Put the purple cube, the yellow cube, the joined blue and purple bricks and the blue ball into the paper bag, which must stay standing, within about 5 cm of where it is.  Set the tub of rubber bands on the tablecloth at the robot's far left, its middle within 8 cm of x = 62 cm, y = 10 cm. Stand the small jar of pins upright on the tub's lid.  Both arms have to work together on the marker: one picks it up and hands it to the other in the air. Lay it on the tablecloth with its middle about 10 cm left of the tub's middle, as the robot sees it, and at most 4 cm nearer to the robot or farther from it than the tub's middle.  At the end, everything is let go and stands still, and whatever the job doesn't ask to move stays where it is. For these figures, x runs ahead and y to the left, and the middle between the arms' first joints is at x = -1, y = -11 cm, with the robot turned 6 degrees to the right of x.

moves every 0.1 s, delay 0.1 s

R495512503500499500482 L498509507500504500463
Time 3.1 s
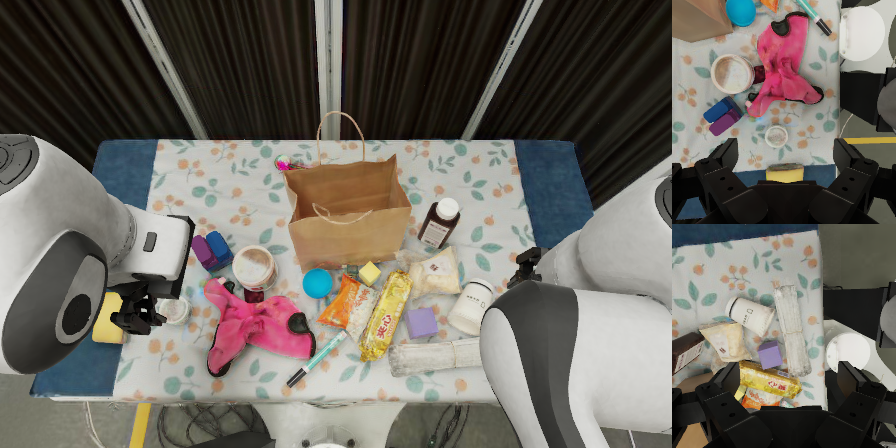C567 R563649276499600496490496401085e552563162 L440649289498600499492499400085e428564174

R489525505500498500482 L496517514500508500463
R479547510501495500485 L492533527500516500467
R475558513502492499494 L491541534500523500476
R471565515502490499500 L490544538501527499485
R471566516502489500500 L490542537501529499495
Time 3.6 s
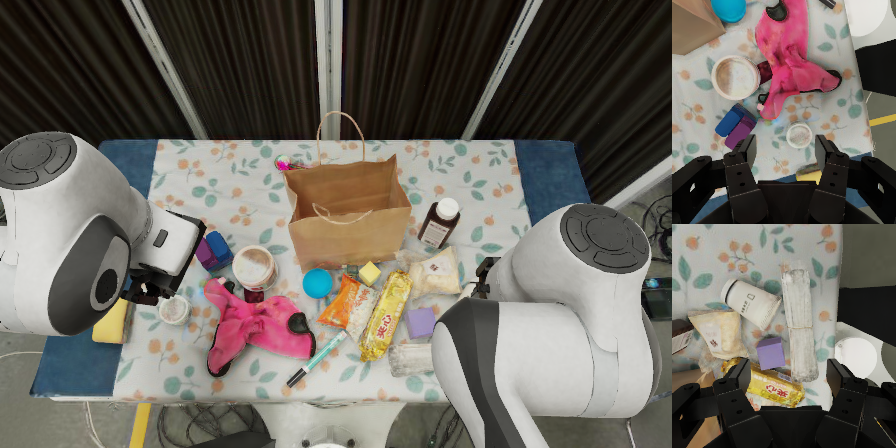C567 R553672280501600497502497400067e553559176 L437666301498600500459499409048e427558193

R473561516502490500500 L489541537501529500500
R476556514502492500500 L490543537500530500500
R483538510501495500500 L491541536500526500500
R489525507 L491537534501521499500
R496508504 L494525524501514499500
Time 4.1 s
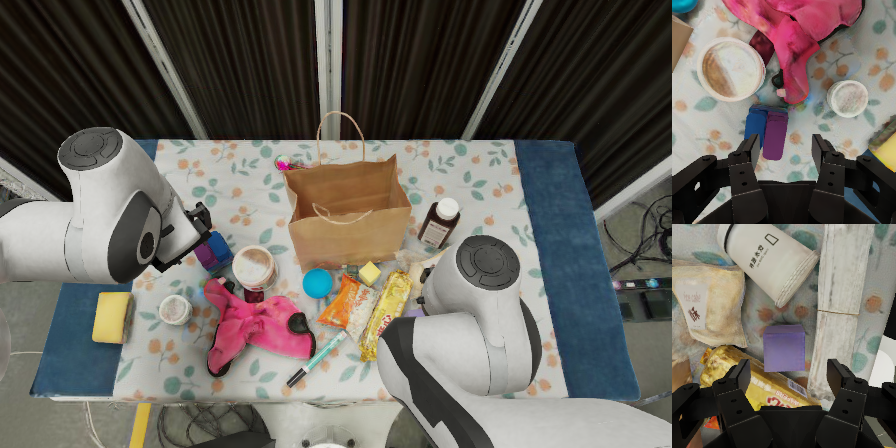C567 R542697286500600499514499401067e553555201 L431687319498600501420499440048e429556221

R498502502 L497517516500507499500
L500506507
L500501503
hold
hold
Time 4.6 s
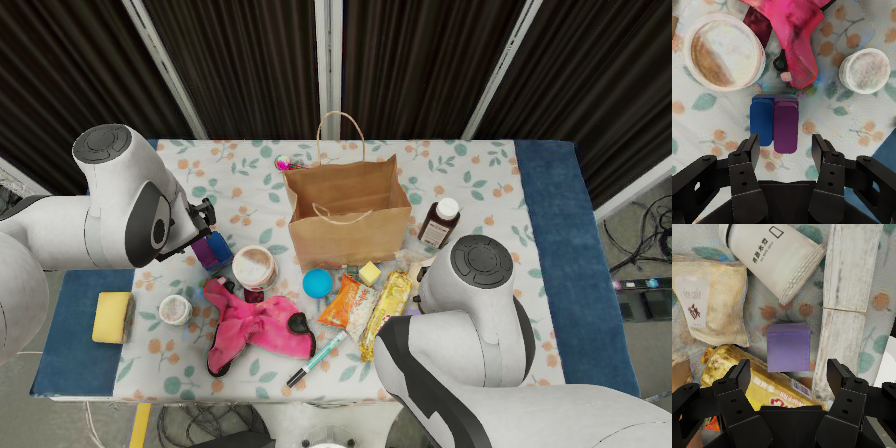C567 R542697286501600499514499401067e552556206 L430692323499600501416500445048e431558232

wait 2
R501509500 L500509500
R501518499 L499518500
R500527499 L499526501
R500528500 L499527502
R500520501 L500519502
R500513501 L501513502
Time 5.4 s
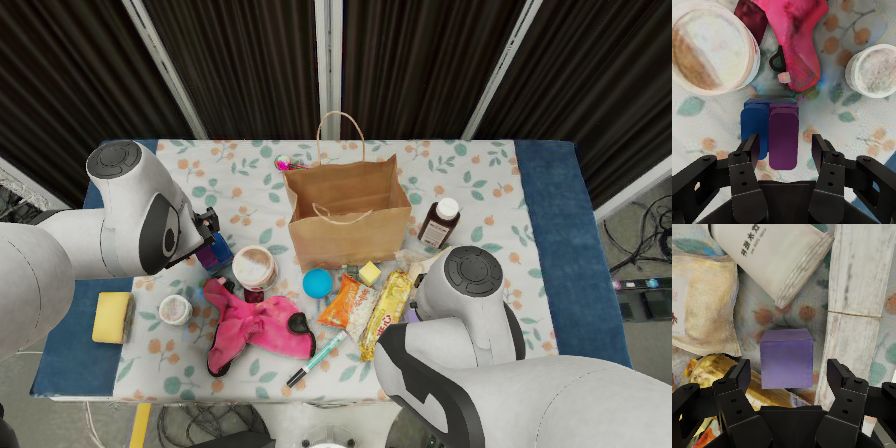C567 R542707286501600499514499401067e552557214 L430701323499600501416500445048e433560237

R499505502 L501505501
R499501501
R499500501500501500460 L500500501500500500460
R500500500500501500460 L500500501500500500460
R500500500500500500460 L500500501500500500460
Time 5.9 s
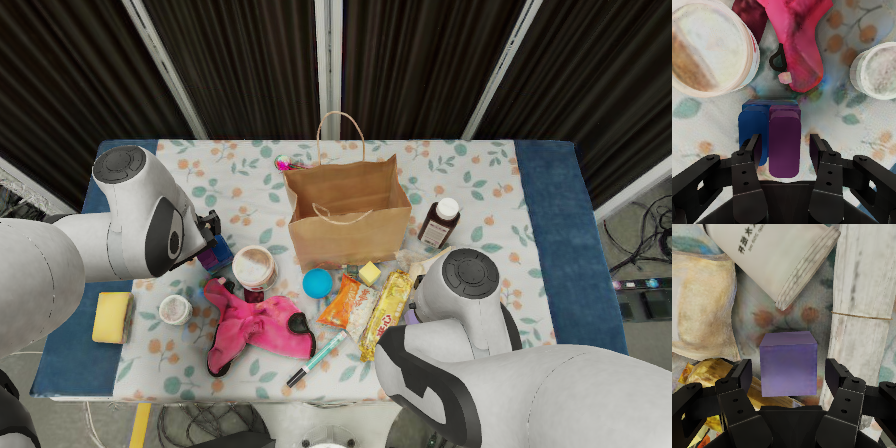C567 R542709286501600499513499401056e552558217 L430703323499600501416500445035e433561239

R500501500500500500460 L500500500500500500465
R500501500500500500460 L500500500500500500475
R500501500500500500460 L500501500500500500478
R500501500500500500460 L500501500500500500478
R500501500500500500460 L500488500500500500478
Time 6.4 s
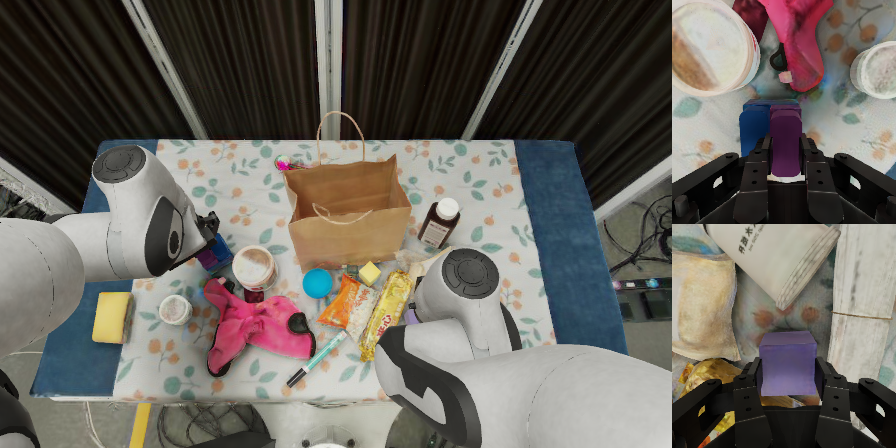C567 R542709286501600499514499401044e552558217 L430703323499600502416500445022e433560237

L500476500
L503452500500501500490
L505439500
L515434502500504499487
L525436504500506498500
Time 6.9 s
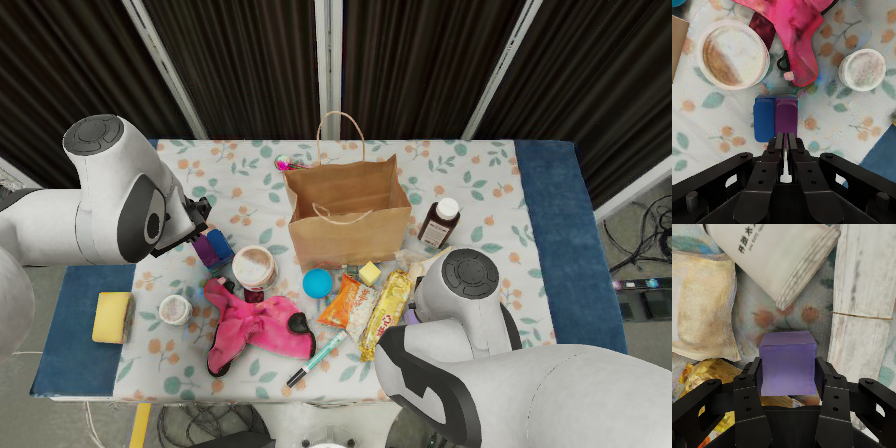C567 R542709286501600499514499401044e552558217 L433680324500600503414502448001e430557225

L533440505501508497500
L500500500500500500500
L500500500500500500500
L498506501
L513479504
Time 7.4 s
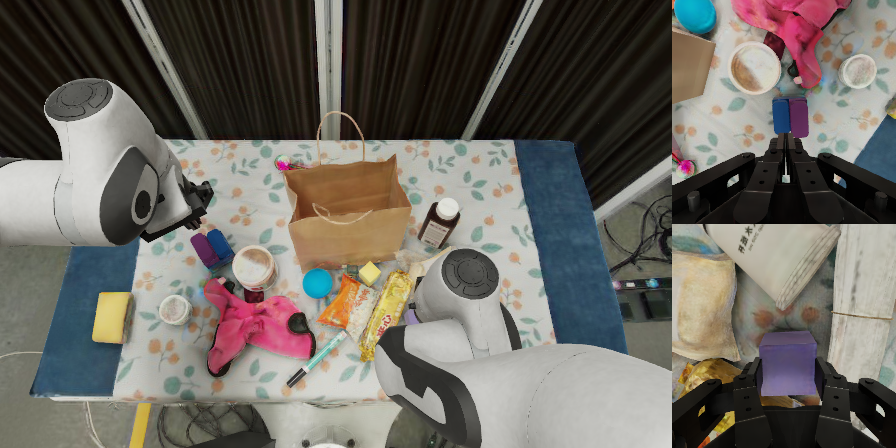C567 R542709286501600499514499401044e552558217 L439669327503600504411504454001e429556218

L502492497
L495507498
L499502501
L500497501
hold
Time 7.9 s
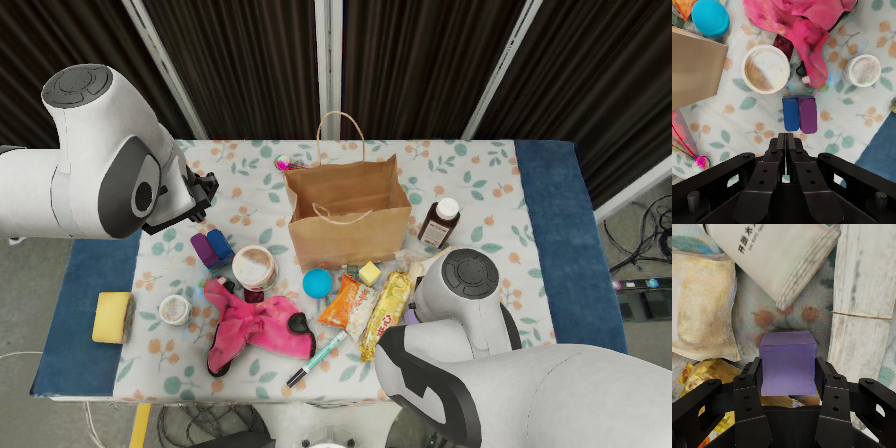C567 R542709286501600499514499401044e552558217 L440667326503600504411504454001e429556216

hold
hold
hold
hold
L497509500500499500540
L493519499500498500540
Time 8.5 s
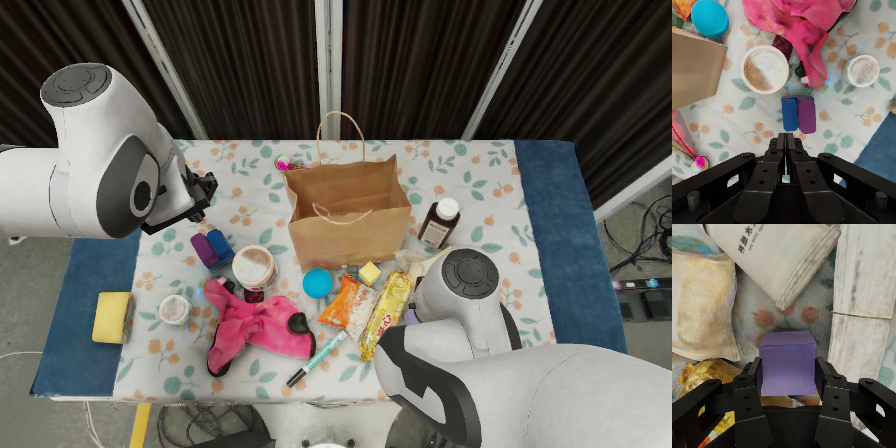C567 R542709286501600499514499401044e552558217 L440667326503600503412504453005e429556218

L487535499499496501540
L484543500499494502535
L483543501499493502526
L485539501500494502517
L489526500500496501508
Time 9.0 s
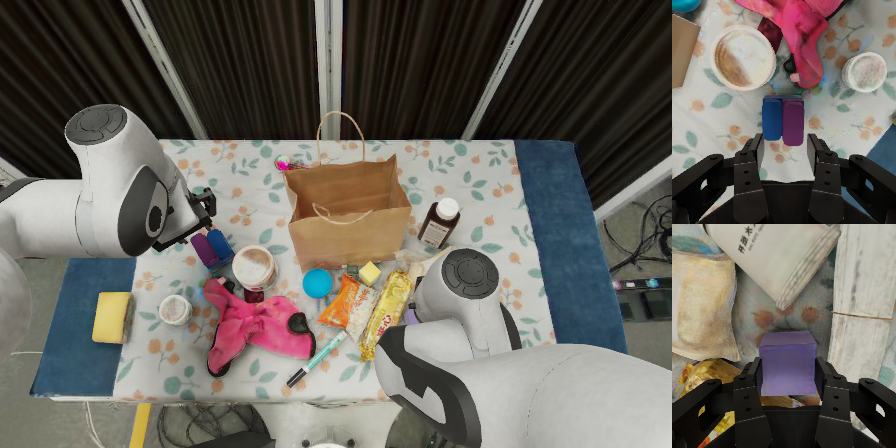C567 R542709286501600499514499401044e552558217 L432687325499600502417500444048e431557227

L493518500
L497507501
L499502501
hold
hold
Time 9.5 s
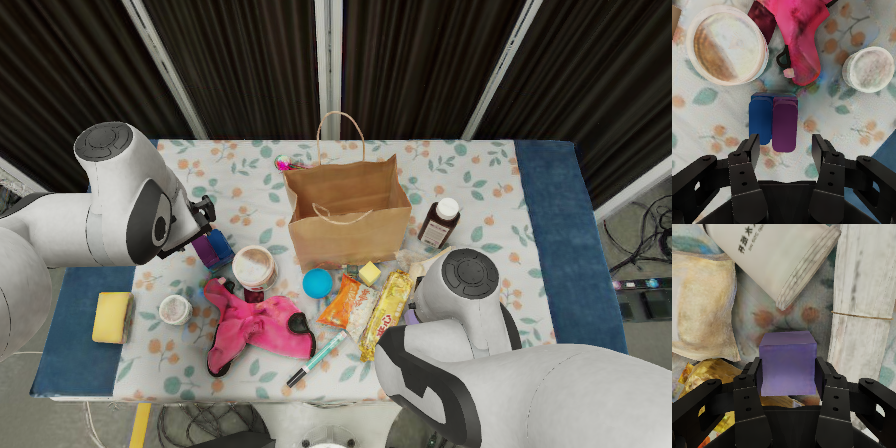C567 R542709286501600499514499401044e552558217 L430692325499600502418500443048e431558232

L500509501
L500518501500502499500
L500527501
L500527501
L501518501
L501512501
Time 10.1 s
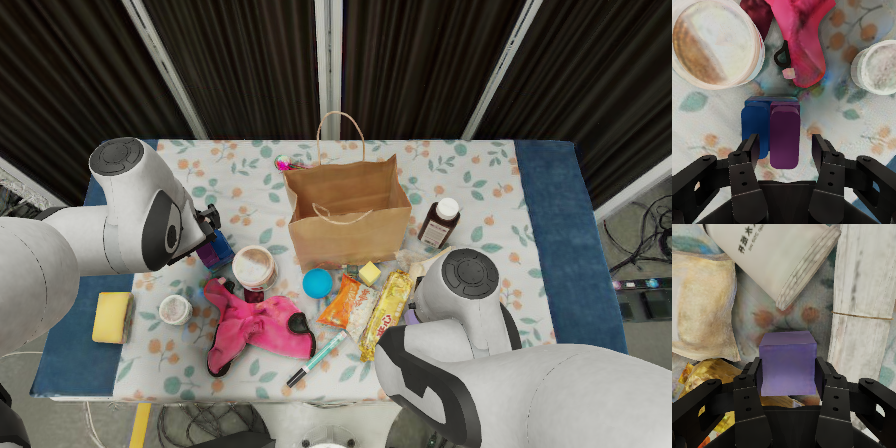C567 R542709286501600499514499401044e552558217 L430703325499600502417500444048e433561239

L500505500
L500502500
L500500500500500500460
L501500500500500500460
L500500500500500500460
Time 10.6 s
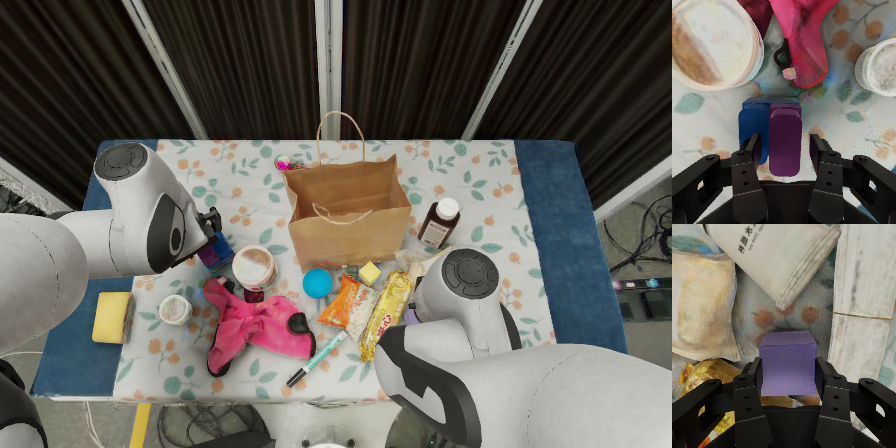C567 R542709286501600499514499401044e552558217 L430704325499600502417500445035e433561241

L500500500500500500465
L500500500500500500475
L500500500500500500478
L500500500500500500478
L500500500500500500478
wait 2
L500488500
L500475500
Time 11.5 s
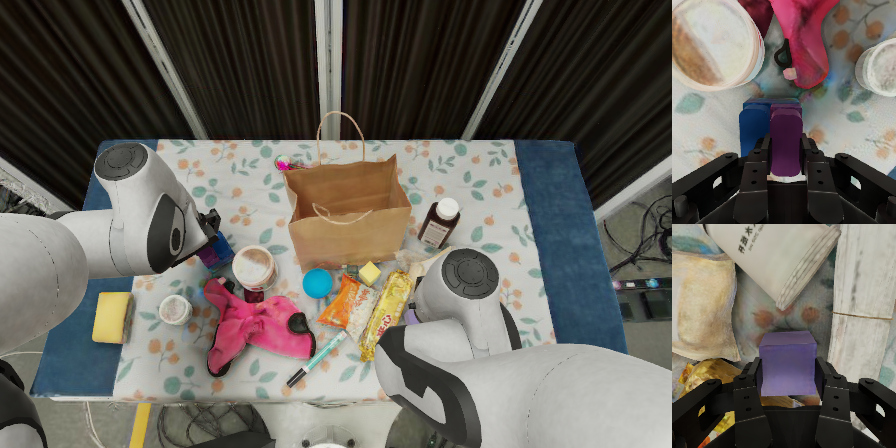C567 R542709286501600499514499401044e552558217 L430703325499600502417501445022e433560237

L503453500
L505441500500501500490
L515435502500504499490
L524436502500507498490
L533439504500509497490
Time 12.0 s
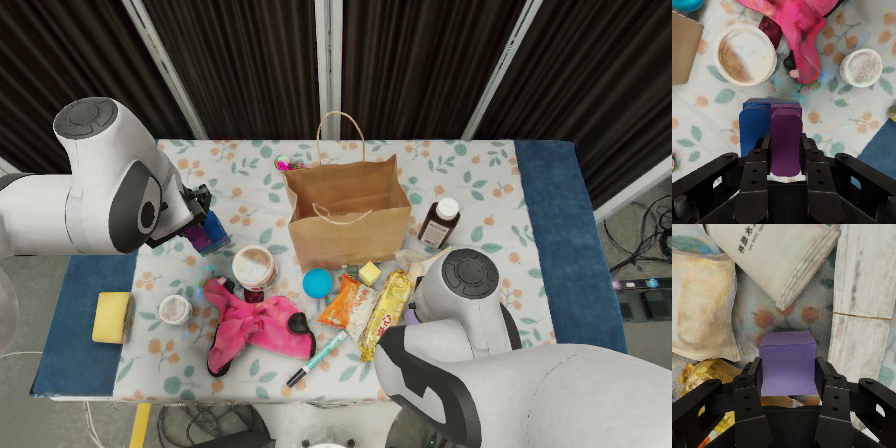C567 R542709286501600499514499401044e552558217 L436673326501600503414502450022e430556221

L535440505500508496490
L538442505500509495490
L539443504501510496490
L546450505501510496490
L552455506500510496490
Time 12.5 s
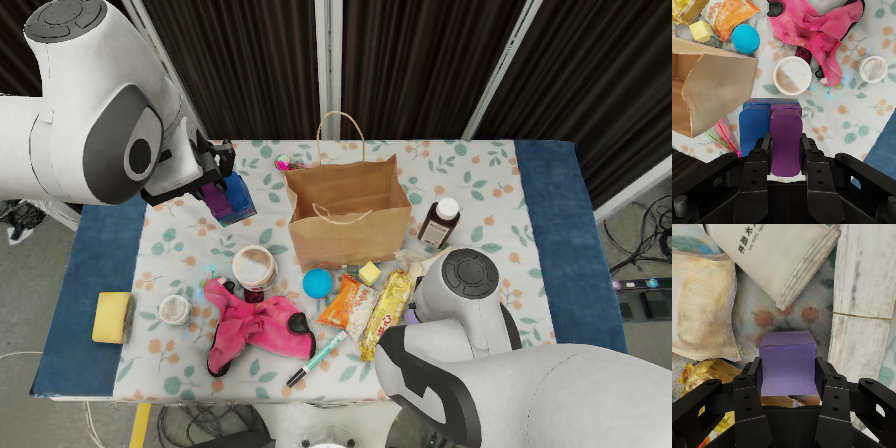C567 R542709286501600499514499401044e552558217 L456643329508600505407509465022e430555213

L561470508500510496490
L566481510500509496490
L569494510501508496490
L569499511501508496490
L562501510501506497490
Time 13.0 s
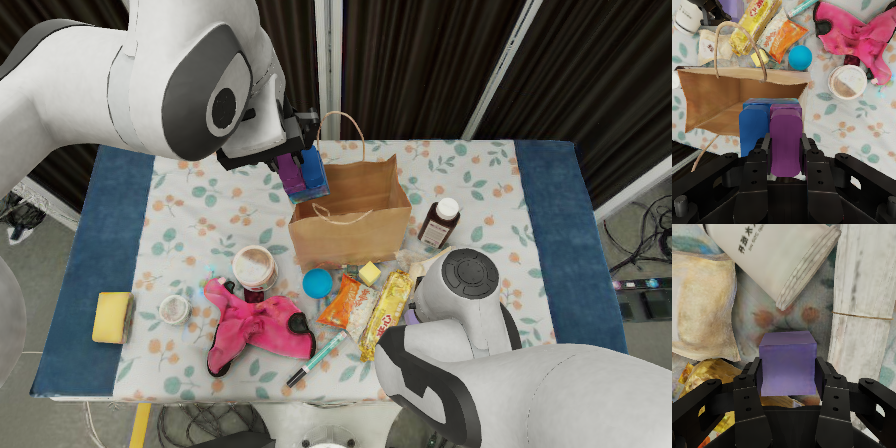C567 R542709286501600499514499401044e552558217 L490634332515599505403516482022e435556220

L554503509500504498490
L536502507
L523501505
L508500502
L503499501
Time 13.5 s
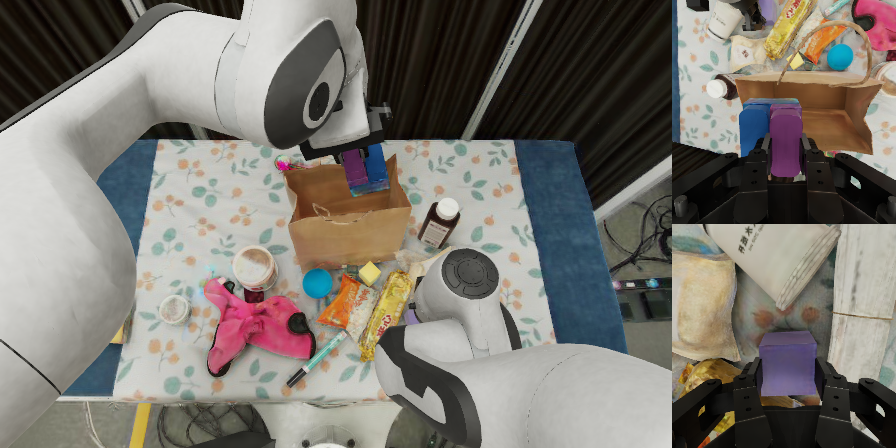C567 R542709286501600499514499401044e552558217 L507635335517598505403517485022e441558228

hold
hold
L502510500
L503521500
L505541501
L506552501500499499490
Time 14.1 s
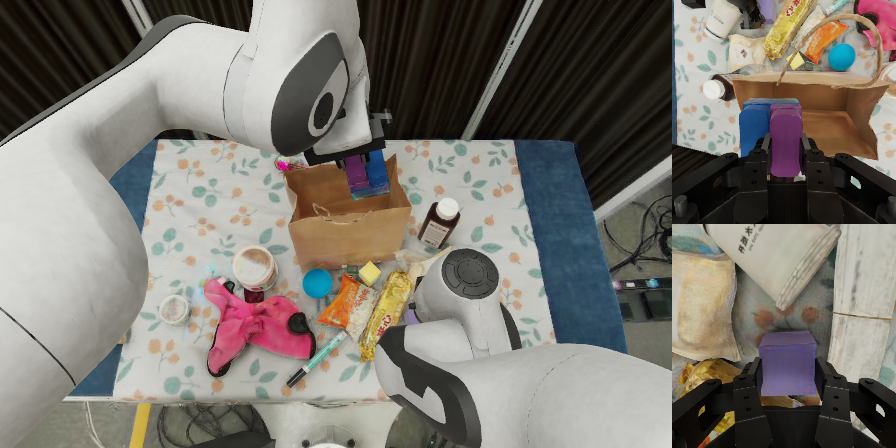C567 R542709286501600499514499401044e552558217 L508643335516599505403517485022e443559231

L506560501
L506562501
L507562501
L507563501
L506557502
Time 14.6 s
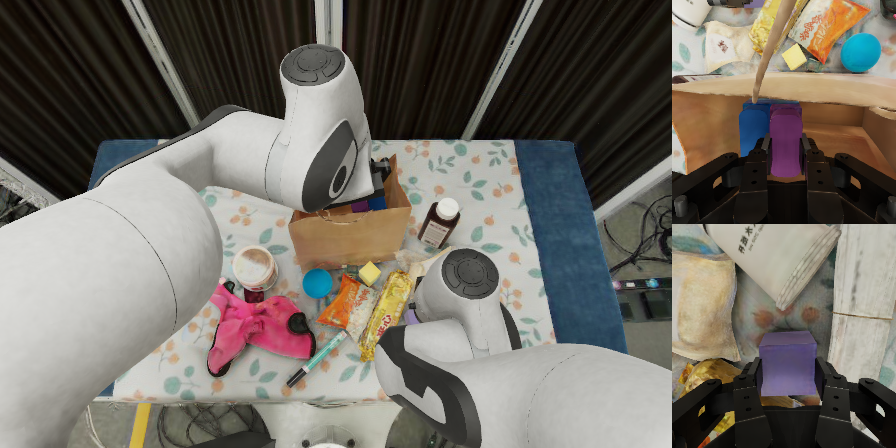C567 R542709286501600499514499401044e552558217 L511676335517598504403517484022e448563240

L505551502
L504535501
L503525501
L501514501
L501512500
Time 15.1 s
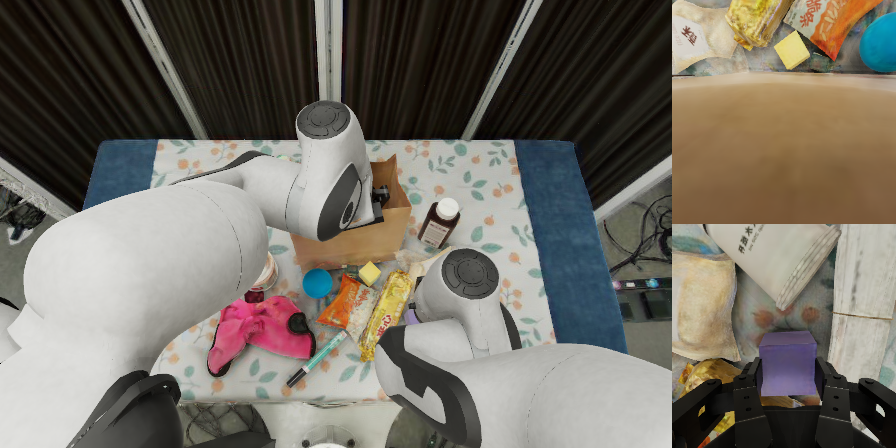C567 R542709286501600499514499401044e552558217 L512695336517598505403517484022e453568249

L501507500
L501502500
L500499501500500500520
L500499500500500500520
L500499499500500500520
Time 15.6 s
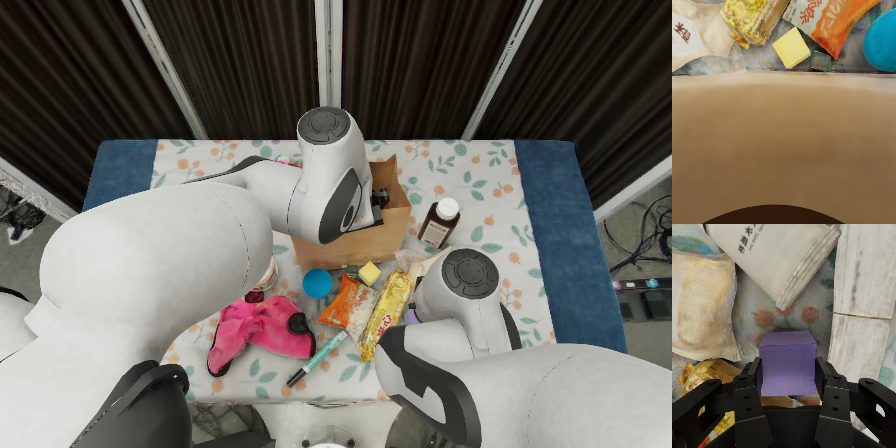C567 R542709286501600499514499401044e552558217 L512696336517598505403518484030e453569250

L500499500500500500512
hold
hold
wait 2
L500487500
L500474499
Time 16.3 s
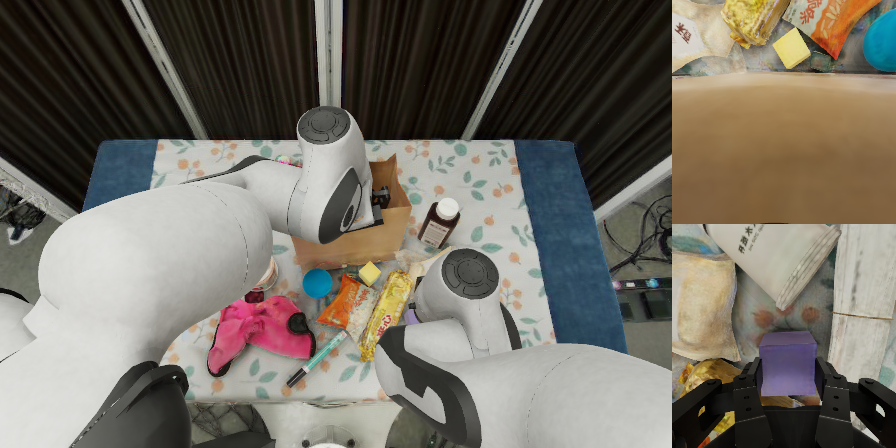C567 R542709286501600499514499401044e552558217 L512695336517598505403518484042e452568247

L497451499
L495439499
L493431499
L493431499
L489435497499492501540
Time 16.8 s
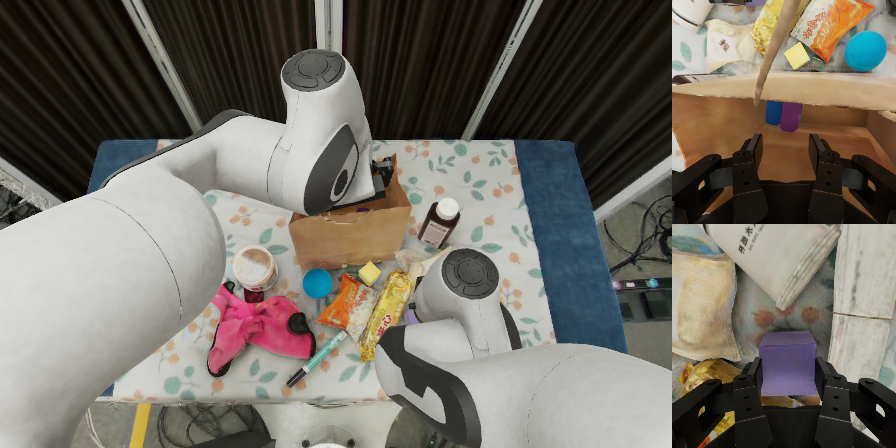C567 R542709286501600499514499401044e552558217 L510663335518598505403518484042e445561235

L485438496498484501540
L472456490497476501539
L463472487497469501530
R500488499 L457493485497467501521
R500476499 L460500484498468500513
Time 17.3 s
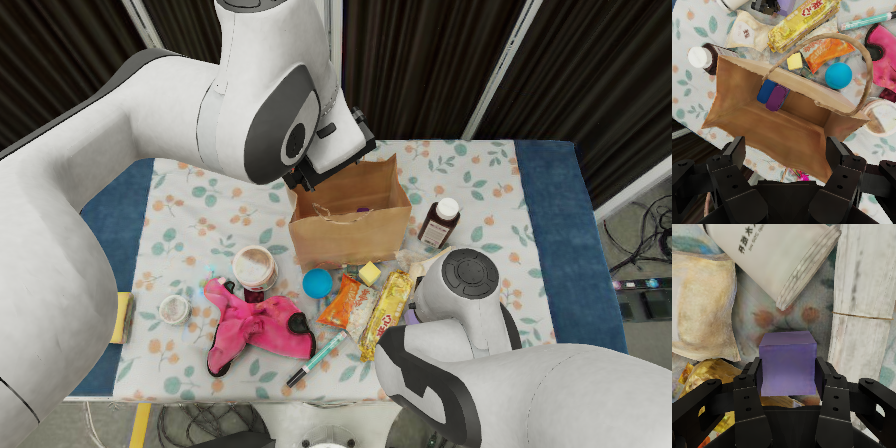C567 R542709286501600499513499401044e552558213 L495642330514599507422515440081e437556221

R500452502500498500490 L465508485498468500500
R499439504500495500490 L467514485498467501500
R498433513500486500490 L471520487498468501500
R497436521500478500490 L474522488498468501500
R497438528500473500490 L476525489498467501500
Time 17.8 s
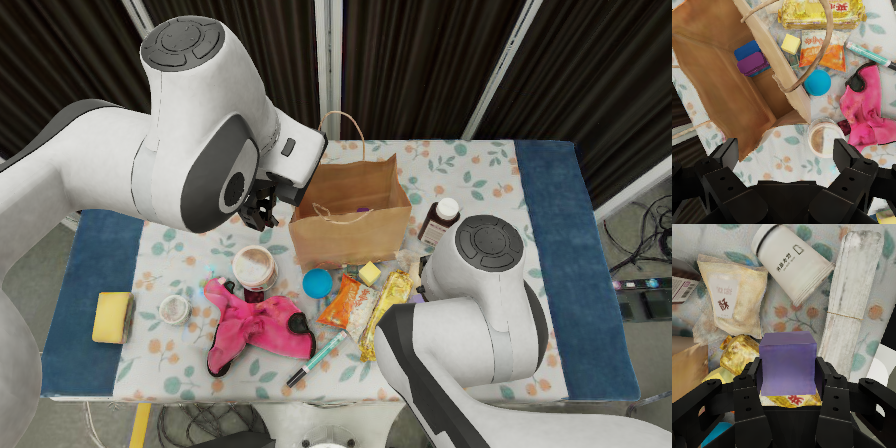C567 R542680292502600501533500406044e553555194 L479650323509599509472511405085e432555211

R497438528500470500490 L478526489498468501500
R494440528500469500490 L481527490498468501500
R493443528500469500490 L481528490498467501500
R489450532499469500490 L482530491498468501500
R486454536499469500490 L483531491498468501500
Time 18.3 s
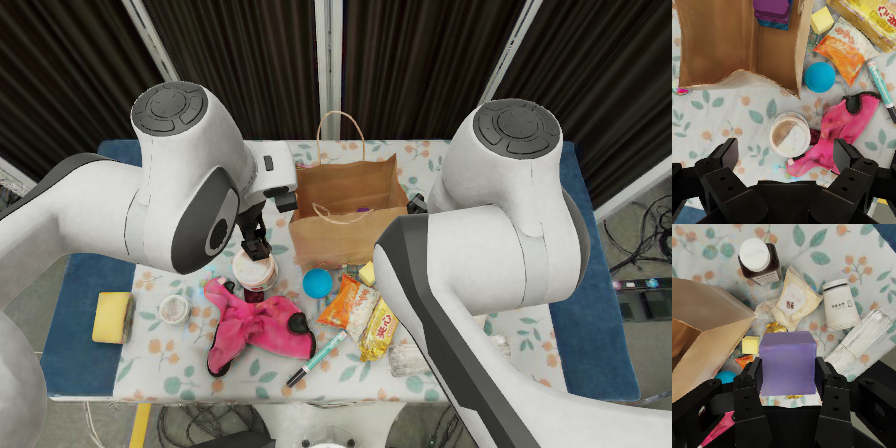C567 R540651309502600504579500439044e554556195 L469664317503600506533505406085e433555209

R479464543500468500490 L484534492498468501500
R473470546500468500490 L485535493498468501500
R459484543500469500490 L486538493497468501500
R449491539500470500490 L487540493497468501500
R444499523500475500490 L488544494498469501500
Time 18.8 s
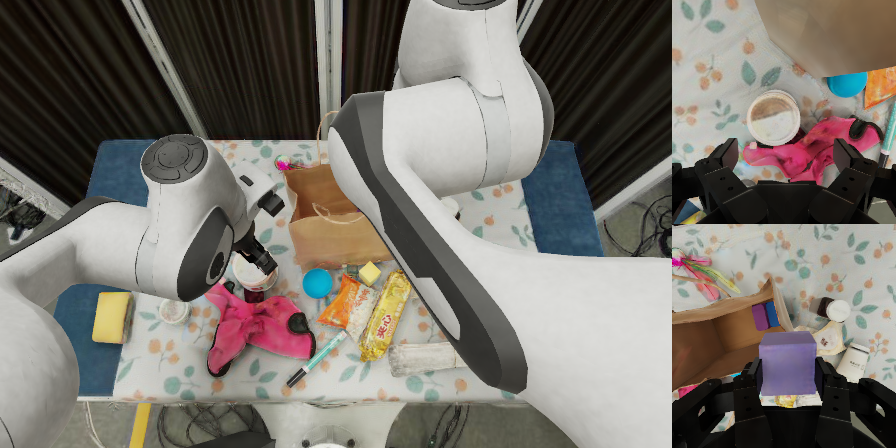C567 R526641330501600505599499488044e552557211 L461681313500600501578501437085e435556214

R447501511500480500490 L489546493498470501500
R464499502500487500490 L491536495499479501500
R476498500500492500490 L494524499500487501500
R492496499500497500490 L498509501500494500500
R497496498 L500503500
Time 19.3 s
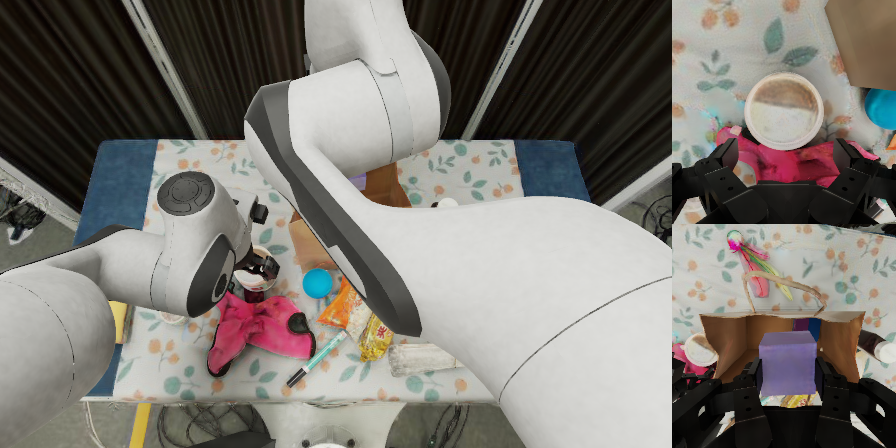C567 R506643336500600506599499516044e547560222 L456699310499600498597500474085e436557227

R499495497
R499495497
R499495497
R499495497
R499496498
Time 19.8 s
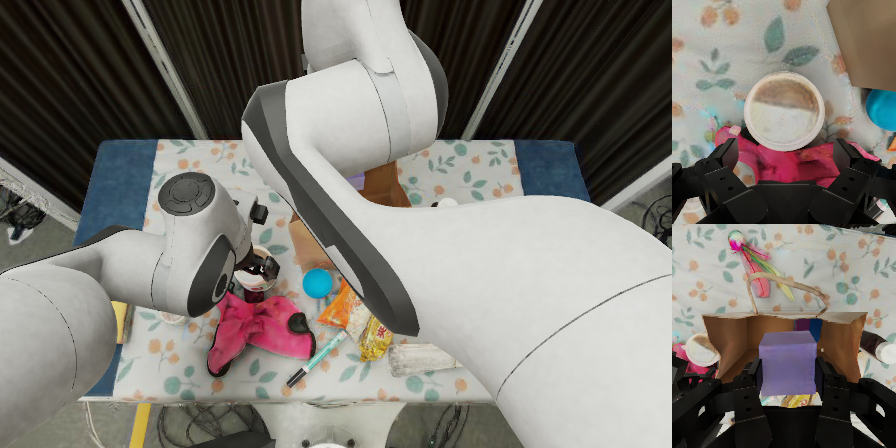C567 R506642336500600506599499515044e546560222 L457699311499600498596500474085e436557227

R499498499
hold
hold
R499512499 L499512499
R499525499 L499525497
R497548500 L498531498
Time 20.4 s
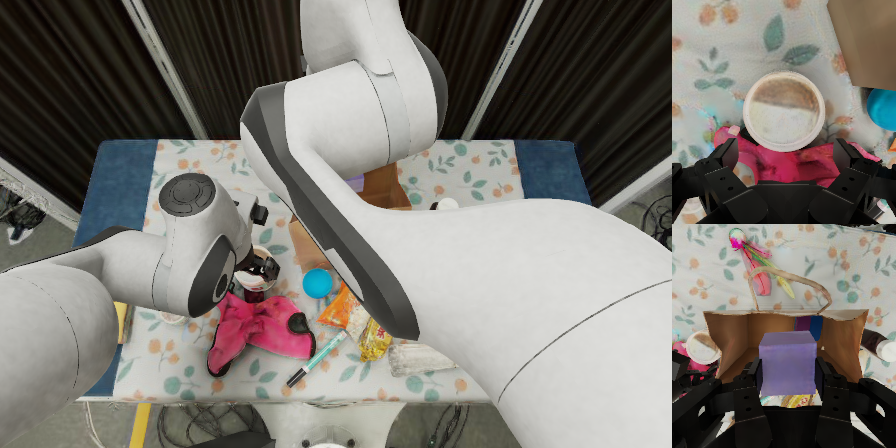C567 R505646335500600505599499516044e546561223 L456703310500600497596500473085e436558230

R496560501501501500490 L499526500
R496568501 L500513507
R497569502 L502506511
R497566503 L501502509
R497563503 L500501502
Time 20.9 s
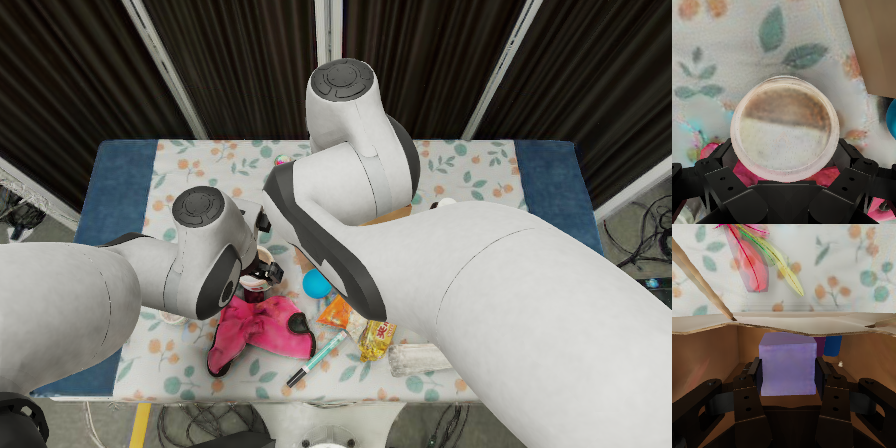C567 R504681335500600505599499515044e543565233 L457711313500600498596500473085e436561239

R497546502 L499501498
R498532502
R499516501 L500500500501500501460
R500513501 L500500500501500501460
R500507501 L500500499501500500460
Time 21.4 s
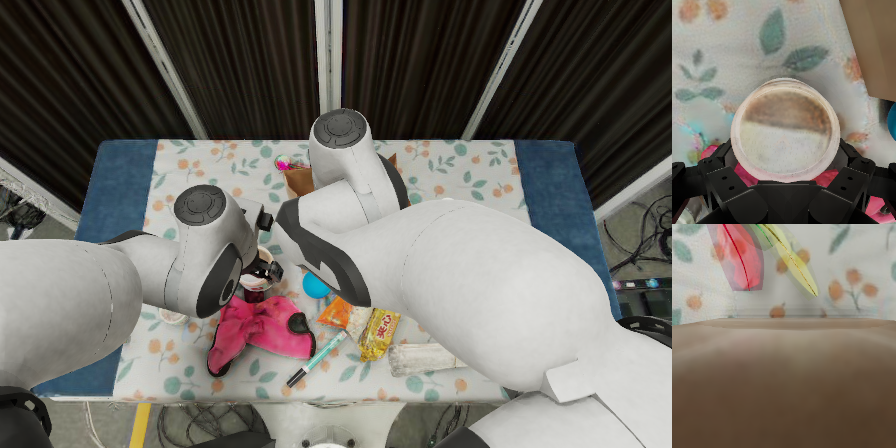C567 R503697336500600505599499515044e541571241 L457711312499600498596500473081e436561240

R500503501 L499500500500500500460
L499500500500500500460
hold
R500499500500501500520
R500499500500501500520
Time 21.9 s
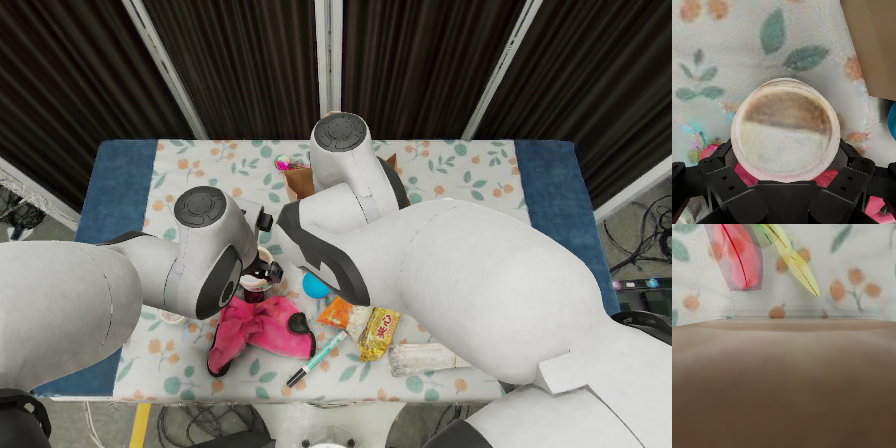C567 R503698336500600505599499514044e540571242 L457711312499600498596500474081e436561240

R500499500500500500520
R500500500500500500514
R500500500500500500506
hold
hold
